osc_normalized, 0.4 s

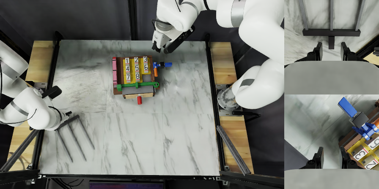R 225 -150 174, 0 1 -100, -75 66 1, 30. L -126 338 68, 25 16 -96, -54 84 0, 39. Camera -317 -66 991, 33 1 -94, 1 -100 0

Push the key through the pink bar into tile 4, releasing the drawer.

[0.006, -0.010, 0.005, -0.009, -0.005, 0.026, 0.32, 0.008, 0.003, -0.024, 0.000, 0.000, 0.000, 0.10]
